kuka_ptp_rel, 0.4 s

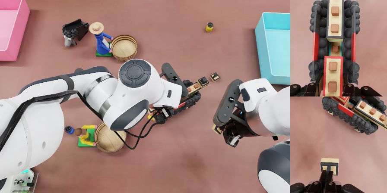R joints 18 -58 46 -165 48 120 -36, 156 -226 235, 10 17 -98, 89 -45 1, 6. L joints -113 24 45 -125 -31 153 13, 260 -35 139, 14 -21 -97, -85 -52 -1, 31. Camera -4 -1 896, 36 3 -93, 3 -100 -2

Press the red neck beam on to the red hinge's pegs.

R: GRIP(0.2)
L: PTP_REL {A1 0.69, A2 0.54, A3 -1.03, A4 -0.48, A5 -0.97, A6 1.14, A7 0.72}
L: GRIP(0.0)
